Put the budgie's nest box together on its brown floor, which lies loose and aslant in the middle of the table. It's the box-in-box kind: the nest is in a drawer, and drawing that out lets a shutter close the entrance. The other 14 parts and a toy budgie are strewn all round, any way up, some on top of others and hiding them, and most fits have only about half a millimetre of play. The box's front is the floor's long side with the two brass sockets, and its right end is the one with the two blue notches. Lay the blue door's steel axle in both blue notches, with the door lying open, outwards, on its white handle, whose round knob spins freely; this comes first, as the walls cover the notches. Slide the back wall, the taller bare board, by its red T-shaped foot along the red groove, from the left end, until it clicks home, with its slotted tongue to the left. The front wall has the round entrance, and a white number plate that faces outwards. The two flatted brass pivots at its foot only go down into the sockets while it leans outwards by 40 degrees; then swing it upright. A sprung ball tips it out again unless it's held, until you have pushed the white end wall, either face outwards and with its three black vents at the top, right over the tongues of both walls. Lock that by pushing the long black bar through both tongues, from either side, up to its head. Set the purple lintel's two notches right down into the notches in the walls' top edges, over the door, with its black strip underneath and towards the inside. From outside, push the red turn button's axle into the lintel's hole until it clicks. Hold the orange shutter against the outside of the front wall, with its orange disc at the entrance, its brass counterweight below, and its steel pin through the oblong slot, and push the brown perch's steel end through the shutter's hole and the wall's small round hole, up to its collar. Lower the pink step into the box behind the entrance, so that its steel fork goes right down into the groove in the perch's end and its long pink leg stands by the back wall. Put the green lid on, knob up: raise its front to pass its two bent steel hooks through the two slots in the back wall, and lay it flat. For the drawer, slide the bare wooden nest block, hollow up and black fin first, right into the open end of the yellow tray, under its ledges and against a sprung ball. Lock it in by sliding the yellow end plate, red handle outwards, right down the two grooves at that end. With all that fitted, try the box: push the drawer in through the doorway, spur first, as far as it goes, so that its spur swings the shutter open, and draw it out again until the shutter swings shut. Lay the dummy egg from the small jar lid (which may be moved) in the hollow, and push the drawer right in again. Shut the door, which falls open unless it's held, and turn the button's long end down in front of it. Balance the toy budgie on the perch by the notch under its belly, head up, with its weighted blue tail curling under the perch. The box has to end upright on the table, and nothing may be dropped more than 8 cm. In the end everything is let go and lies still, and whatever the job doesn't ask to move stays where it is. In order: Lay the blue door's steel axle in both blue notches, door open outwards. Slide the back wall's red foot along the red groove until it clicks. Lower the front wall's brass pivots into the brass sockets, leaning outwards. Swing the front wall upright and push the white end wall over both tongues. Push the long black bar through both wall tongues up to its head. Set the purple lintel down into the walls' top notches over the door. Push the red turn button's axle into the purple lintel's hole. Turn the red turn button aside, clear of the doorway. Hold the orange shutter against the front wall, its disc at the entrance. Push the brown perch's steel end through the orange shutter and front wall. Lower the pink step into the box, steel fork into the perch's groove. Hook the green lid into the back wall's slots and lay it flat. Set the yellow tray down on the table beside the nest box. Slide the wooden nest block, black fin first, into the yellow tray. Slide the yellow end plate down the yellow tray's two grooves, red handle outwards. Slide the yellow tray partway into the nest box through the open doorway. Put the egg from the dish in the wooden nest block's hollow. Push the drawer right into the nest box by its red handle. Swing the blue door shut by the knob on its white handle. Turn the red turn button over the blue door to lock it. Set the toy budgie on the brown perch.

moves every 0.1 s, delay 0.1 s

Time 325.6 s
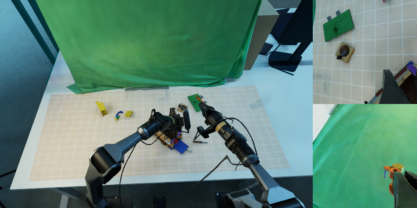C556 R551685372457519588451413495006 L529717364545580540510540409032

R525495505495513511495 L513516496491503502500
R525495504495513511495 L513516496492502501500
R520495502497510508495 L509512496494502501500
R517495501497509507495 L507510497495501501500
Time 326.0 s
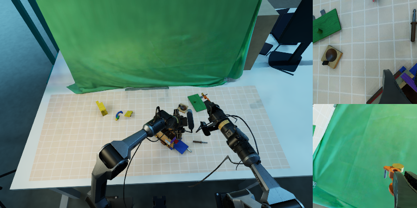C556 R556684374465521591458409505006 L532722364544584532508532406032

R516495501498508507495 L506508497496502501500
R516495501498508507495 L506508497496502500500
R516496500498508507495 L506508497496502500500
R515496500498508506495 L506508497496501500500
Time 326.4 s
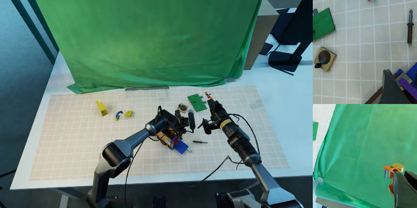C556 R560684375471522593465407511006 L534725363544585527506527404032

R515496500498508506495 L506508498496501501500
R514495500498507506495 L505507498496501501500
R511496499499505504495 L503505498
R508496499500504503495 L502503498
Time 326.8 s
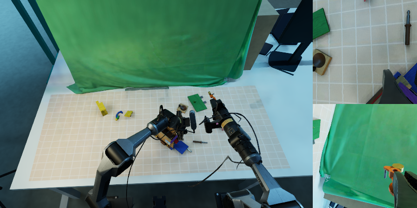C556 R563684376475524594470406516006 L536727363544587524505524403032

R506496498 L501502499
R505496498
R505496498 L501501499
R505496498
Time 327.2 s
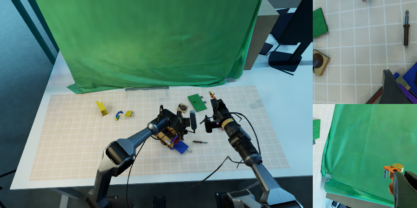C556 R564684376476523594472406516006 L536727362544587523505523403032

R504497499
R503498499
hold
hold
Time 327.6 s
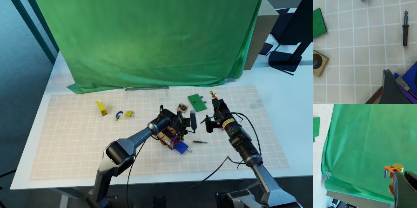C556 R565683376478523595472405516006 L536727362544587523505523403032

hold
hold
R510501501498505505495 L505508498497501500500
R520501502495511511495 L510515496494502501500
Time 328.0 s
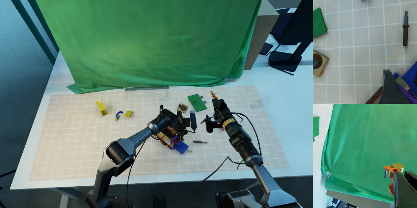C556 R565683376478523595473405517006 L536727362544587522505522403032

R528501501494515515495 L513520494492503501500
R530500500493517517495 L513522492491504501500
R529501498494517518495 L512520492491504501500
R528502497494517519495 L512519492492504501500
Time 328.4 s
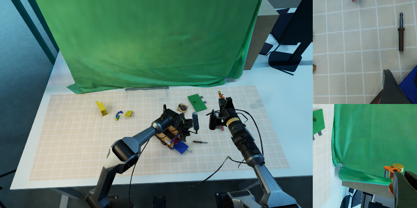C556 R574683376490527596489404526006 L540734361544589513502514401032

R527503496494517519495 L510517493493503500500
R526503495494517519495 L510516493493503500500
R525503494495517519495 L509515493494503500500
R524504493495517520495 L508514493495503500500
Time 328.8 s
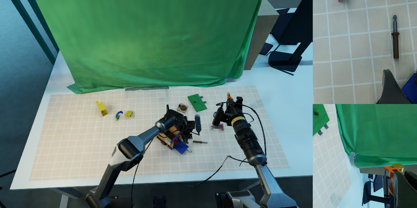C556 R582684375501533594510406533006 L544739359544590506499507400032

R523505492495517520495 L508515494496503500500
R521505490495517520495 L509516495496502500500
R520506489496516520495 L507511496497502500500
R518506488496516519495 L504506496
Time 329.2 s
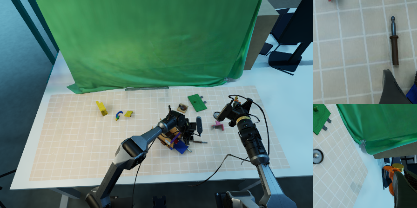C556 R591686373513542590538414535006 L546745358544590499496501400032

R517506488496516519495 L502501496
R515506488496517520495 L501499497
R514506487496517520495 L501499497
R512507486496516520495 L501499497
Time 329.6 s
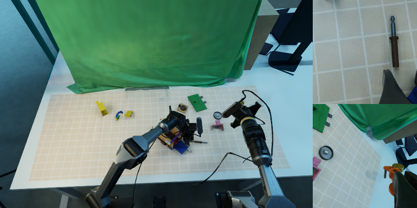C556 R596687369519549585558425531006 L547746358544590498496500400032

R510507485496516520495 L501499498
R509507485497516520495 L501499498
R507506485497516519495 L501499498
R506506484497516519495 L501499498
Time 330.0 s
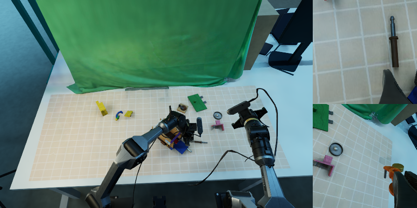C556 R600690364522560577580443521006 L547746358544590498495500400032

R504506484496516519495
R503506484496516520495
R501506483496516520495
R499506483496516520495
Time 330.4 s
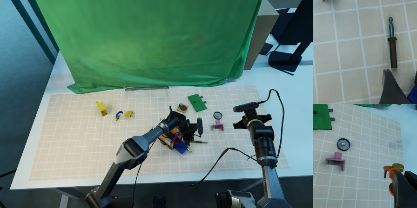C556 R601691359522568569592462508006 L547746357544590498495500400032

R497506483496515519495
R496505485496514517495
R497503488497511513495
R497502490498509511495
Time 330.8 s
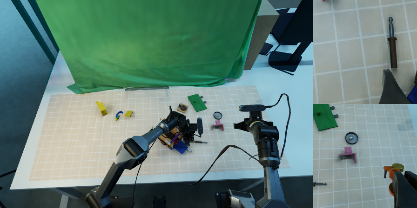C556 R600693353519576562598481494006 L547746357544590498495500400032

R497502492498508510495
R497502492498508510495
R498501494499506507495
R498502494499506507495
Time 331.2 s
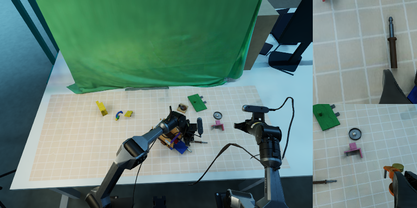C556 R600693351515580558599491486006 L547746357544590498495500400032

R497502494498506507495
R497501495498505506495
R498501497499503503495
hold
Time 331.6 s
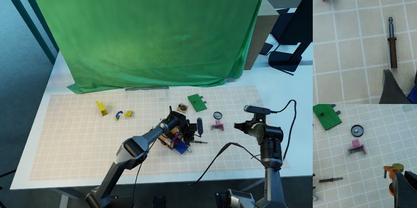C556 R599694349513582556598497481006 L547746357544590498495500400032

hold
hold
hold
L502507500500500498500
